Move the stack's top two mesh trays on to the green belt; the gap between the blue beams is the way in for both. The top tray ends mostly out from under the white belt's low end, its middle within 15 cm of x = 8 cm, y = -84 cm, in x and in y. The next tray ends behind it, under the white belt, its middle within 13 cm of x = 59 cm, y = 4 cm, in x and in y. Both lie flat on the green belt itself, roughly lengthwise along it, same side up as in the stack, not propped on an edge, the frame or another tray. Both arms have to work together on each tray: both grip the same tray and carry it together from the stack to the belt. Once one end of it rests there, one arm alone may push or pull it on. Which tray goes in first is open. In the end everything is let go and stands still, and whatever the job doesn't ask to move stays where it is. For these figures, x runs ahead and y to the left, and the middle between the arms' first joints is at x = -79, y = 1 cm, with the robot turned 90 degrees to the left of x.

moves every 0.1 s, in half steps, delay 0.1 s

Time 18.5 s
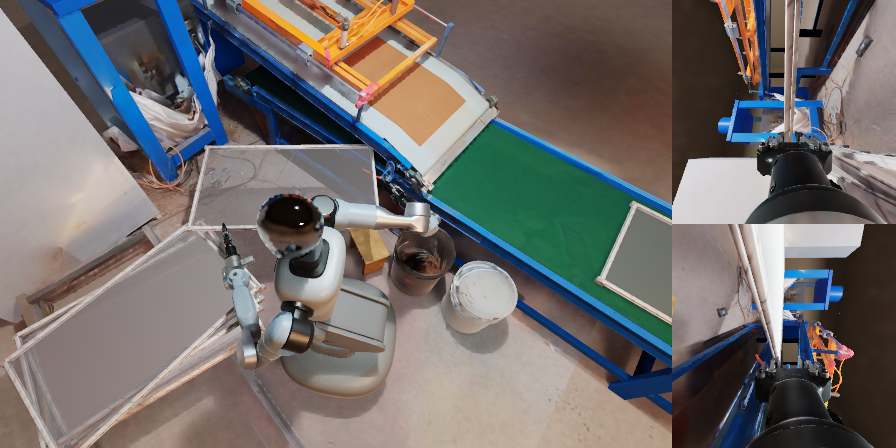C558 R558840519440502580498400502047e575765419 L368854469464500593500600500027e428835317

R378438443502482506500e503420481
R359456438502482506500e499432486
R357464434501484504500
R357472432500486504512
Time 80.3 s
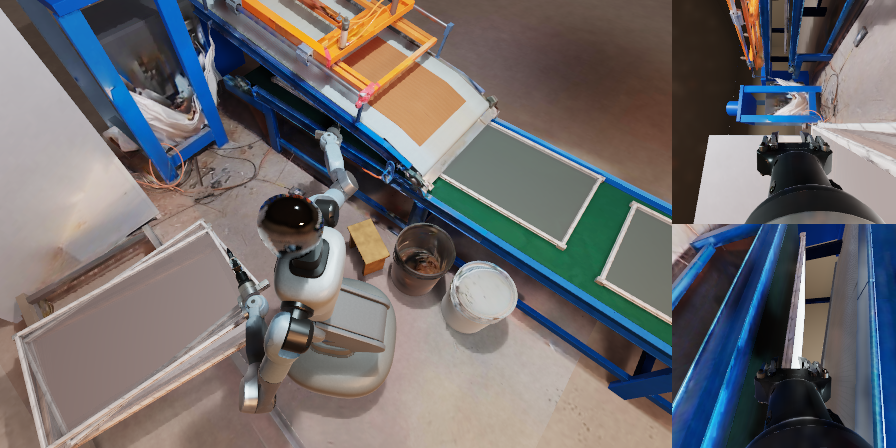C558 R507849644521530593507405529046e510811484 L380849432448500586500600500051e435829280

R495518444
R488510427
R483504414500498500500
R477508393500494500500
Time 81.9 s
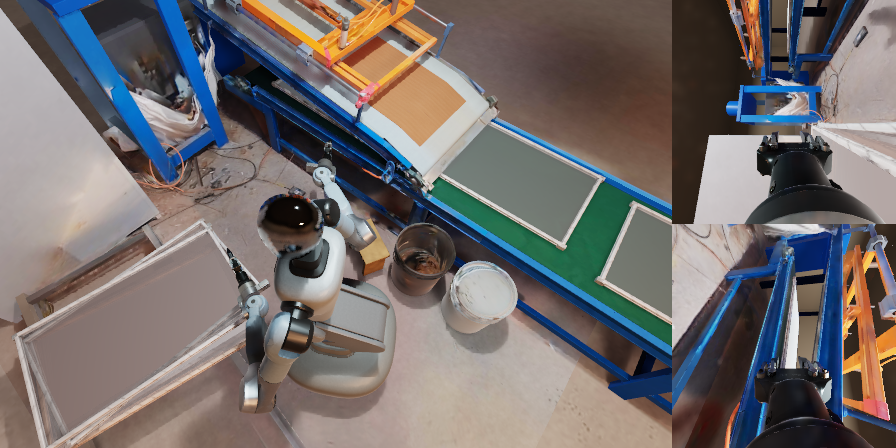C558 R494843590513523596503403523046e528833436 L380849432448500586500600500051e435829280

R507528491493502503500
R506522493494500500500
R507512497
R506510498
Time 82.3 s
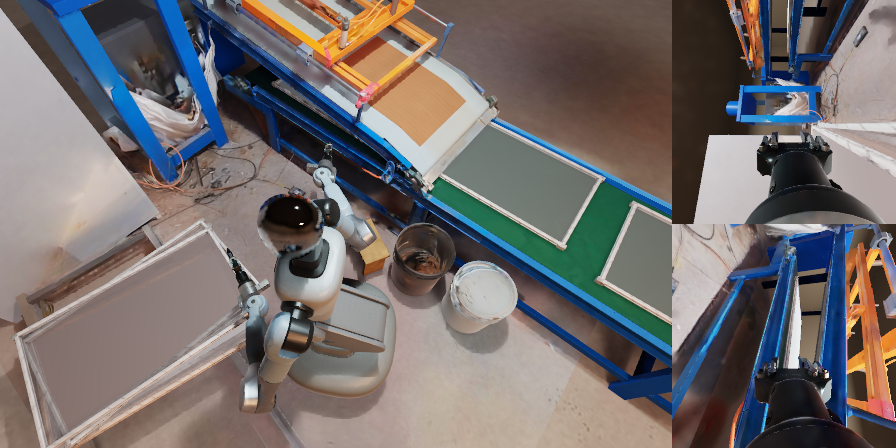C558 R495845589513526596504403526046e528833436 L380849432448500586500600500051e435829280

R501506497
hold
hold
hold
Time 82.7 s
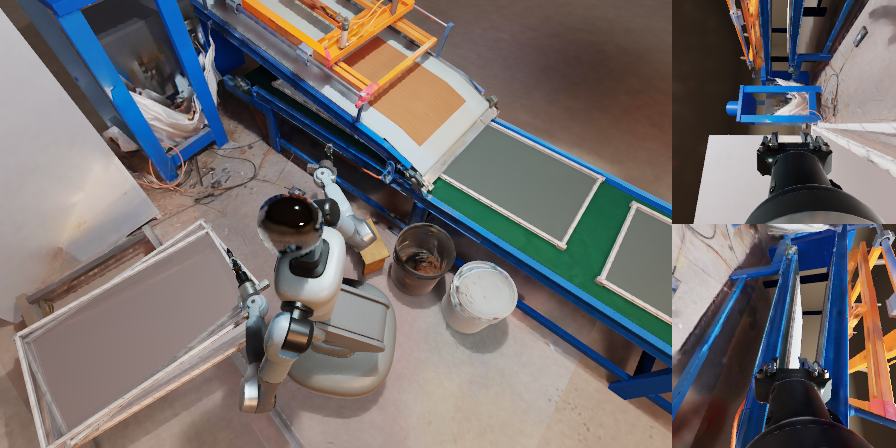C558 R495846589513526596504404526046e528833436 L380849432448500586500600500051e435829280

hold
hold
hold
hold
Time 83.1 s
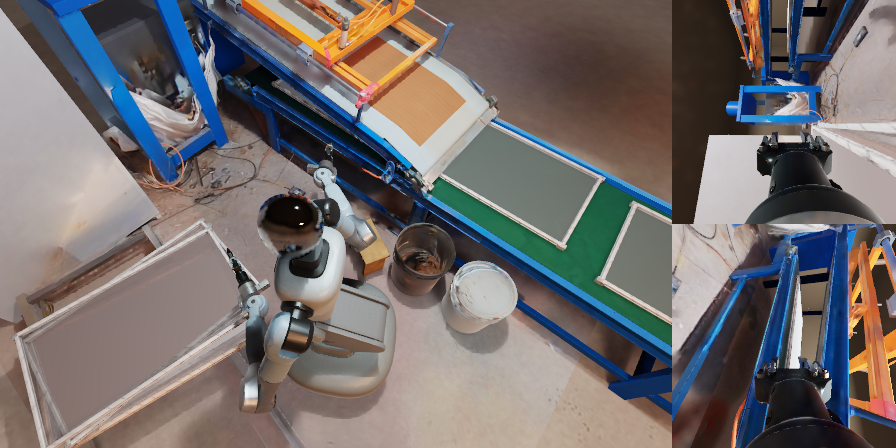C558 R495846588513526596504404526046e528833436 L380849432448500586500600500051e435829280

hold
hold
hold
hold
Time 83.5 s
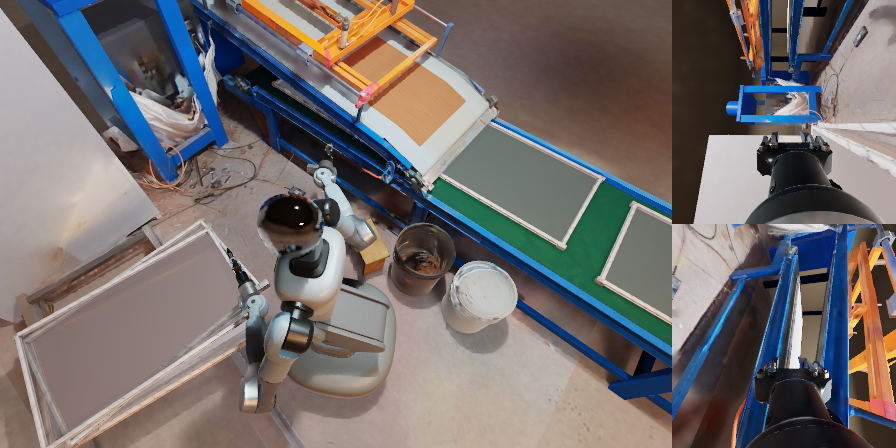C558 R495846588513526596504404526046e528833436 L380849432448500586500600500051e435829280

hold
hold
hold
hold
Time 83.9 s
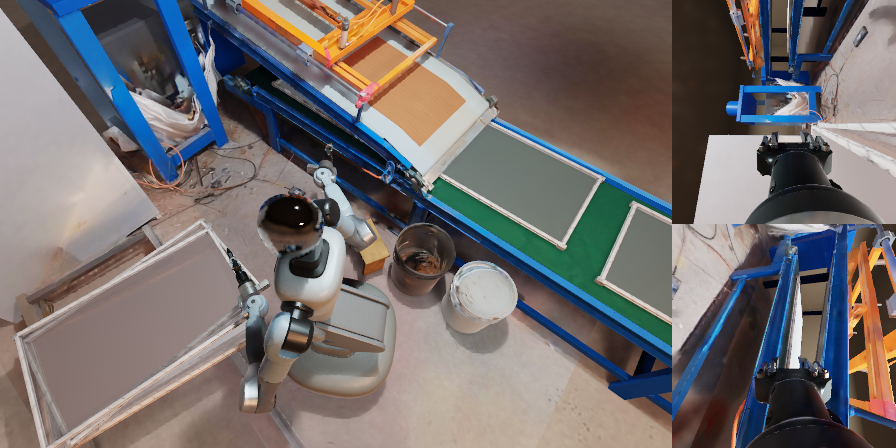C558 R495846588513526596504404526046e528833436 L380849432448500586500600500051e435829280

done
